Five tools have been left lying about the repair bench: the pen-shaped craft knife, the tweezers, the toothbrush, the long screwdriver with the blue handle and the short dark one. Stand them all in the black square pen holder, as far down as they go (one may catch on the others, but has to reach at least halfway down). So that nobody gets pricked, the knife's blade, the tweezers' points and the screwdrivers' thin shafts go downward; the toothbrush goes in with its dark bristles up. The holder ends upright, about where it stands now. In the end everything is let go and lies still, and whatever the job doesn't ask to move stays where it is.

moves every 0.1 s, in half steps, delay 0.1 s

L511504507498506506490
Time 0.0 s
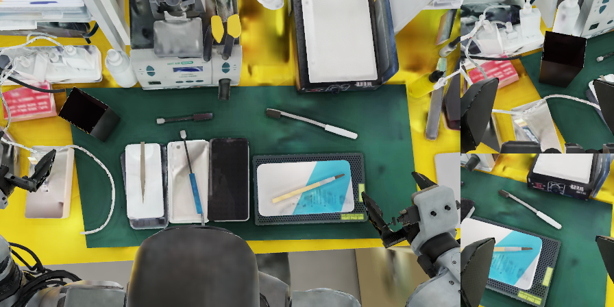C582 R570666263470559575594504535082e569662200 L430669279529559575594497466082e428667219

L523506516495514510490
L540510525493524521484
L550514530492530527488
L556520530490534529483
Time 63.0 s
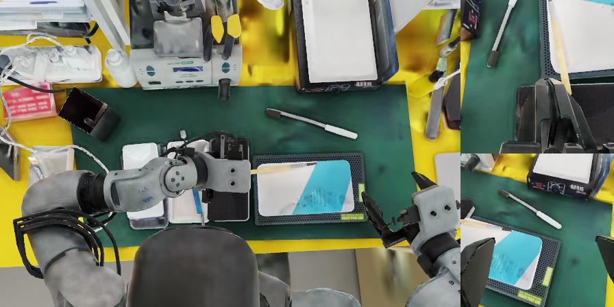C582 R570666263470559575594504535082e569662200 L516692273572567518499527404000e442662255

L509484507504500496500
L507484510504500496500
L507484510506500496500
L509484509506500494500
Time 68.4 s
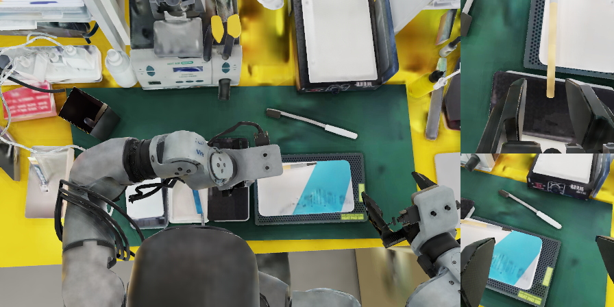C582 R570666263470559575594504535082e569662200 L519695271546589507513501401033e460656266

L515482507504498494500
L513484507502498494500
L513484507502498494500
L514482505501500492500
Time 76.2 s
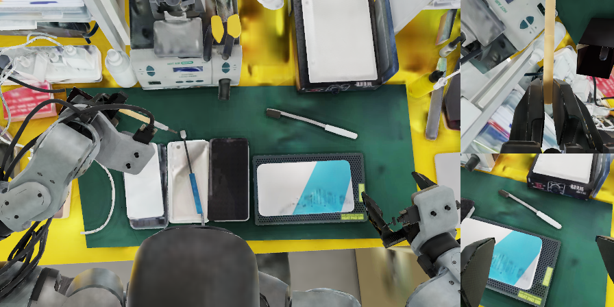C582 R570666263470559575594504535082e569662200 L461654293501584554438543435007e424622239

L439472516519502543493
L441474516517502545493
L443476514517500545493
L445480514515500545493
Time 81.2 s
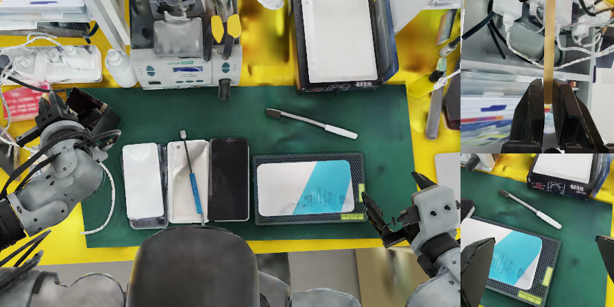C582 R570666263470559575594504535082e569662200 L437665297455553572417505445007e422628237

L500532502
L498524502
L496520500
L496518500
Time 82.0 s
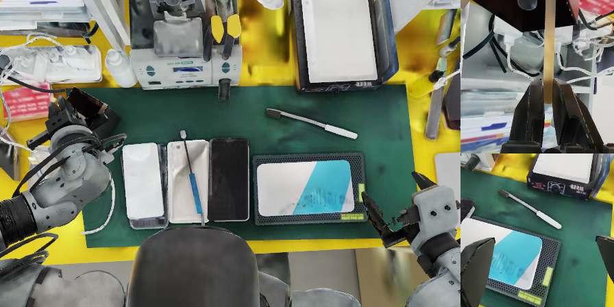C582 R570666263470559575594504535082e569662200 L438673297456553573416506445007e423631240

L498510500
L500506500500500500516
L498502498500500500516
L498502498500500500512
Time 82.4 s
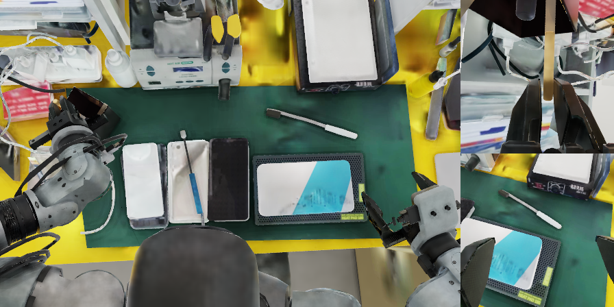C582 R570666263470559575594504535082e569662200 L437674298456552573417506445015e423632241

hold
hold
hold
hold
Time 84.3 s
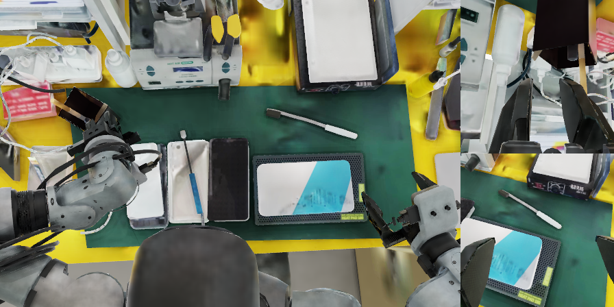C582 R570666263470559575594504535082e569662200 L456677291472572564411506454022e426632248

L545536481475508490506
L554540476471510488506
L547534479475510490500
L544532473475508492500
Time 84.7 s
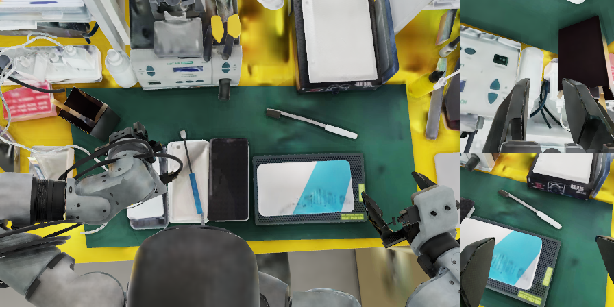C582 R570666263470559575594504535082e569662200 L466683287482582554409506460028e430635254

L554534466471510490500
L548528468475510492500
L542524465475506492505
L551526458471510492505e534500530
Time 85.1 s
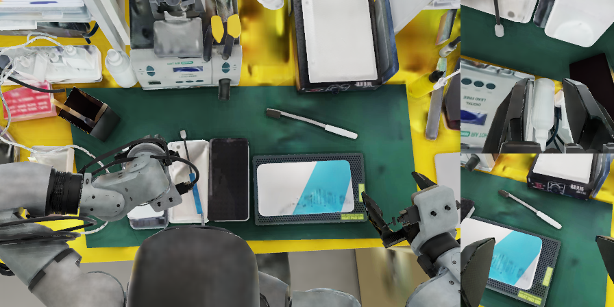C582 R570666263470559575594504535082e569662200 L474689282489590542407505464029e434637258

L545522463475510494500e534496528
L539522457474508496500
L544524445470510496500
L545518451474510496500
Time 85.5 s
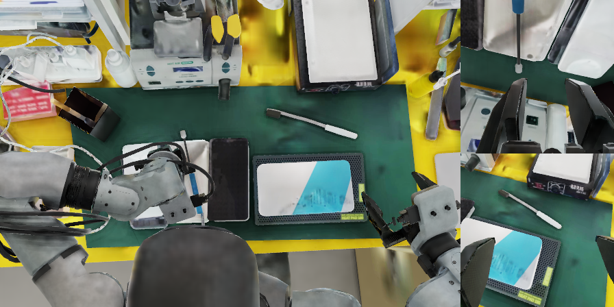C582 R570666263470559575594504535082e569662200 L482693275496596528405504470032e440638262

L539510455478508498500
L533506458480506497500e533498518
L531504458480506497500e533494518
L523504464484506499500
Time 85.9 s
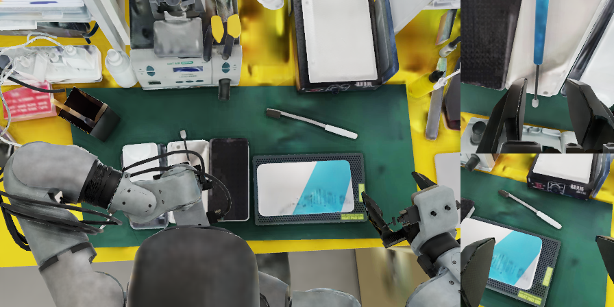C582 R570666263470559575594504535082e569662200 L490695267500599515403503476032e446641266

L518506469484506501500
L511504481490504501500
L509500485492502501500
L511500483494504500500e517488507
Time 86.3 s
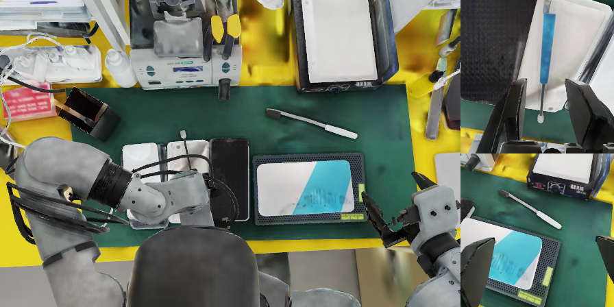C582 R570666263470559575594504535082e569662200 L492696263500600508403502477032e449641267

L511500483494504500500e519486507
L507500485494502500500
L507502481492502501500
L509500483494504500500
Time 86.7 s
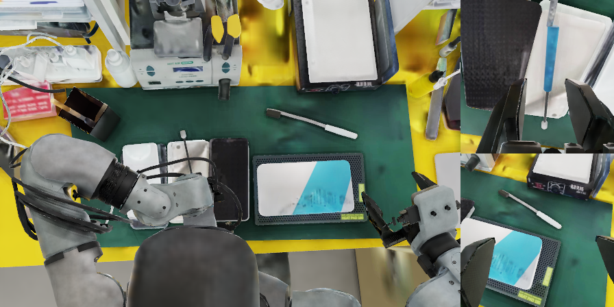C582 R570666263470559575594504535082e569662200 L494696260501600505402502479032e451640268

L509500485494504500500
L505498490
L504498494
L502498496
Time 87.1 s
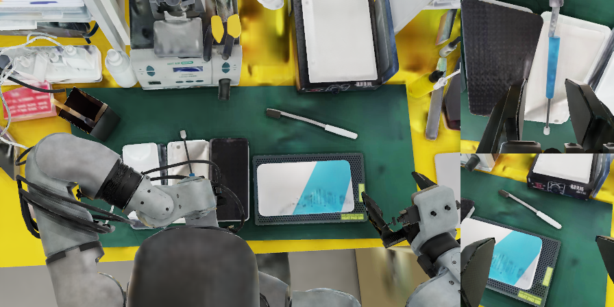C582 R570666263470559575594504535082e569662200 L495697259501600503402501480032e452640269

L502498496
L502498496
L502498496
L502498496
L502498496
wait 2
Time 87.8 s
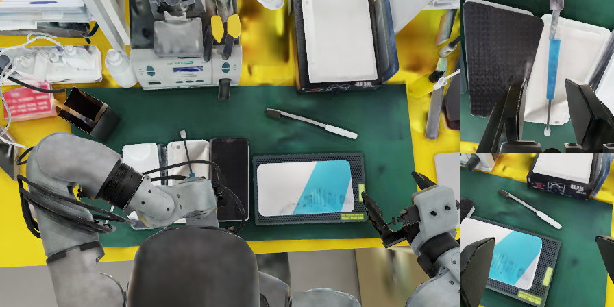C582 R570666263470559575594504535082e569662200 L496697258501600502402501480032e453640269

hold
hold
L498504502500500500489
L496508500502498500489
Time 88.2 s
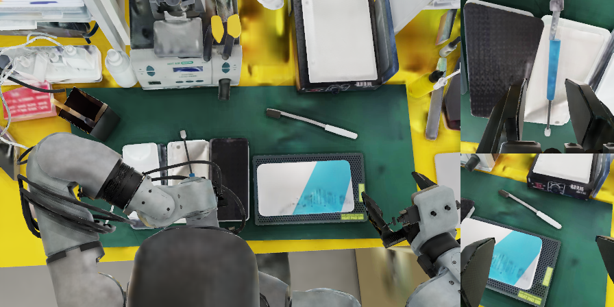C582 R570666263470559575594504535082e569662200 L496696258501600502402501480030e453640269

L492512501502498502494
L490514499
L492514501
L492516501502498500500
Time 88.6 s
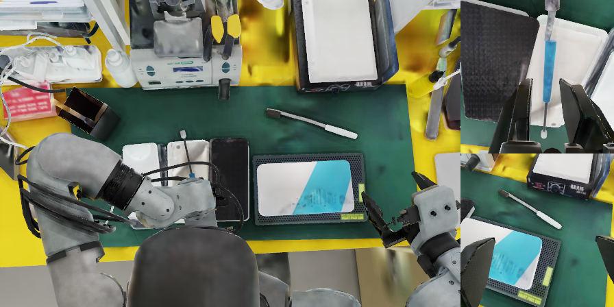C582 R570666263470559575594504535082e569662200 L494698258500600502402500479022e453641269

L492516501
L492514501
L492512501502498500500
L494512500
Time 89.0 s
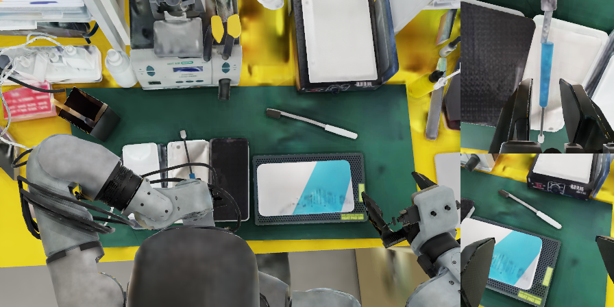C582 R570666263470559575594504535082e569662200 L493700258499600503402500478022e452642268

L496514498
L498516500
L500518500
L500518500
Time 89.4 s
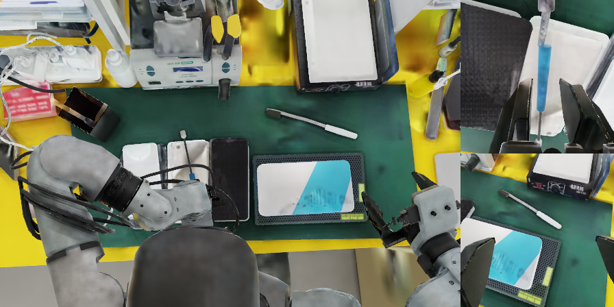C582 R570666263470559575594504535082e569662200 L493702258499600503403500478022e452643268

L498516500
L498516500
L498516500
L500518500
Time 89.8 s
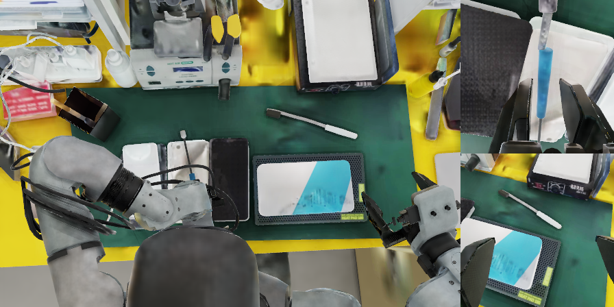C582 R570666263470559575594504535082e569662200 L493704258499600503403500477022e452644268

L500514500
L498512500
L498512500
L500500500
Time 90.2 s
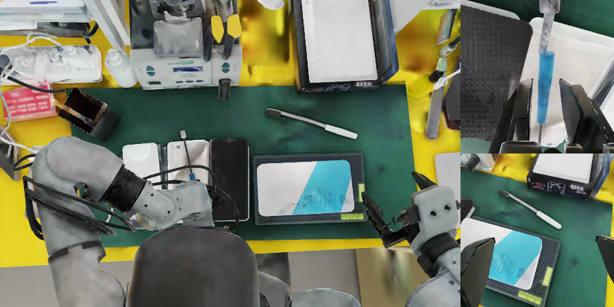C582 R570666263470559575594504535082e569662200 L493706258499600504403500477022e453645268

L500500500
hold
hold
hold
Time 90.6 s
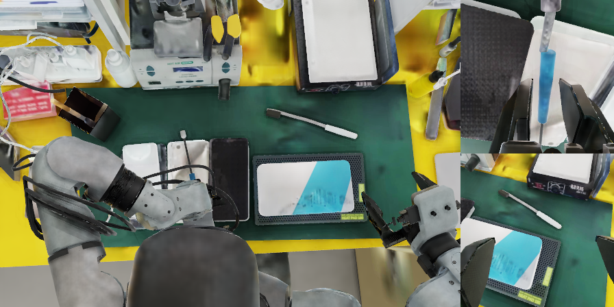C582 R570666263470559575594504535082e569662200 L493706258500600504403501477022e453645268

hold
L500500500500500500478
L498500500500500500478
L498500498500500500491
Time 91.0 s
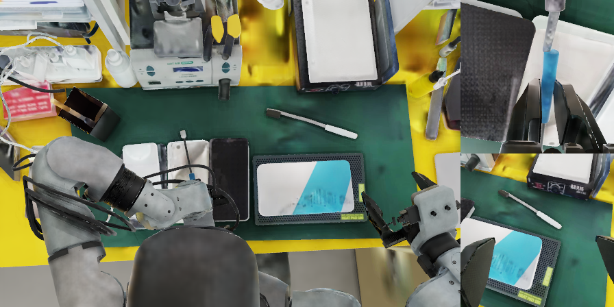C582 R570666263470559575594504535082e569662200 L493706258500600504403501478010e453645268

L498500498500500500491
L498500498500500500491
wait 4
L498476498
L500452498496502500491
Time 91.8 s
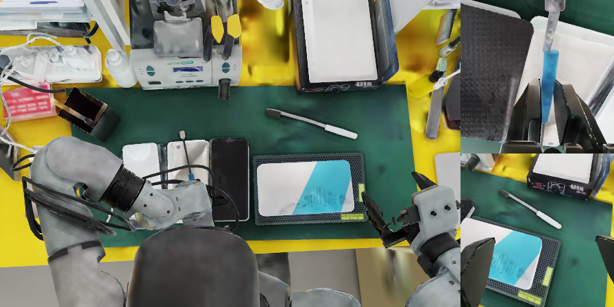C582 R570666263470559575594504535082e569662200 L493706258500600504402501478010e452644268

L499424512493492488491
L497410520490484479491
L496416524490476473491
L502428524490476469491
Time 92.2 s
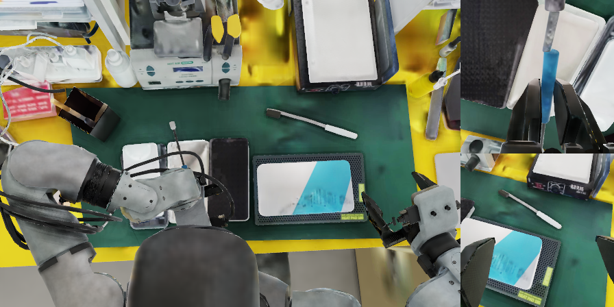C582 R570666263470559575594504535082e569662200 L491693262507600502405507469010e444638265

L502438526492472467491
L502444526492472467491
L500446526492472467491
L500448526492472467491
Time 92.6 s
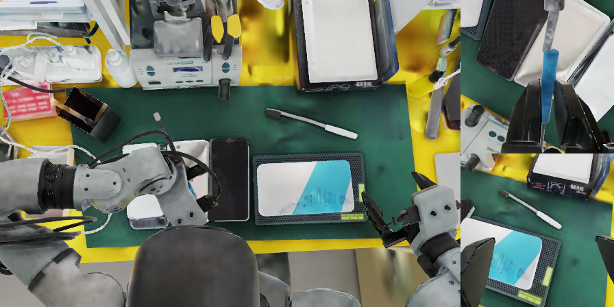C582 R570666263470559575594504535082e569662200 L490683266524597500415521452010e433634257

L500448526494470466491
L500450526494468466491
L498450526494468466491
L496450526494468466491
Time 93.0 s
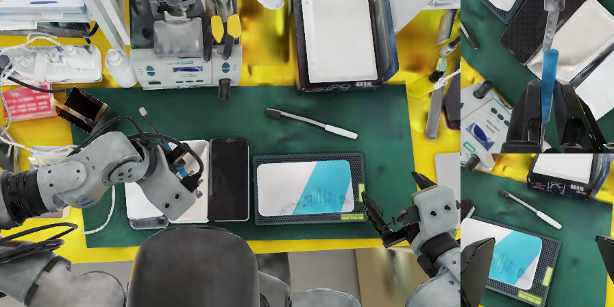C582 R570666263470559575594504535082e569662200 L488675271541591502430533436010e427632249

L494450525494470466491
L494450525494470466491
L492452527493468464491
L492452527493468464491
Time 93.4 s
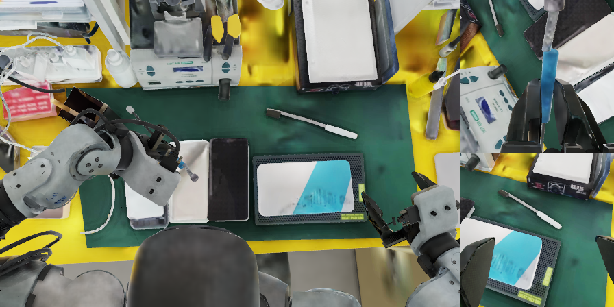C582 R570666263470559575594504535082e569662200 L486668275556583508451541423010e424629242

L488452529493466464491
L488452529493468464490
L484454529494468466491
L482454529494468466491
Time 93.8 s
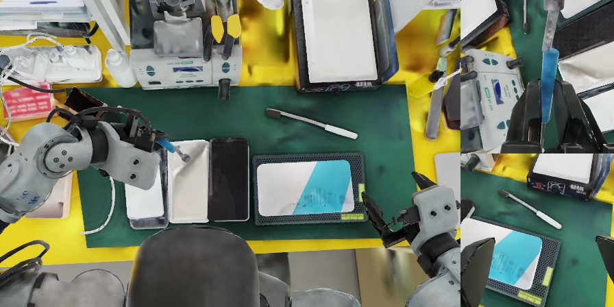C582 R570666263470559575594504535082e569662200 L483661279568572518475544414010e422627235

L480456530493466464491
L476458532493466464491
L474462530493466464491
L470464532494466466491
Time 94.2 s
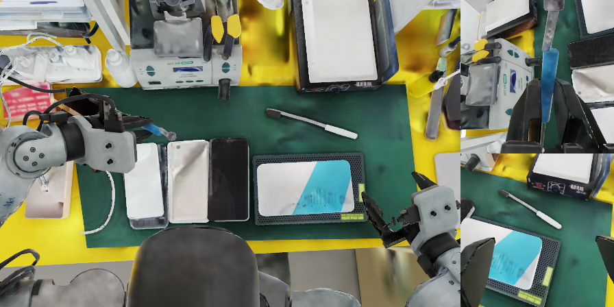C582 R570666263470559575594504535082e569662200 L479655284575559529501543410010e421625229

L466466533494464466491
L464468535494464466491
L460470535496464466491
L458472535496464466491
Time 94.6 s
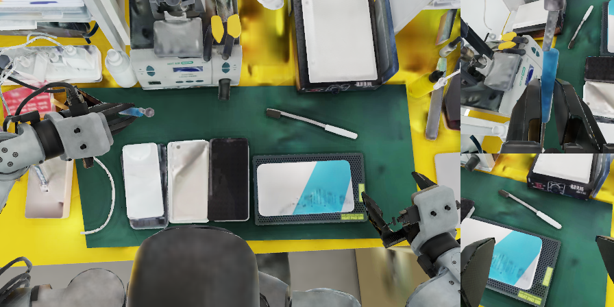C582 R570666263470559575594504535082e569662200 L473650288577547543526537411010e422623225

L452476536496464466491
L450478534496464466491
L446480534496464466491
L442480534496462466491
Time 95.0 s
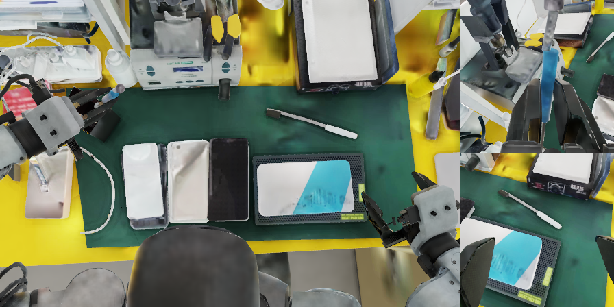C582 R570666263470559575594504535082e569662200 L466647293575535556549528417010e422623222

L440484534498462466491
L438486535498462468491
L436488533498462468491
L438488531498464470491
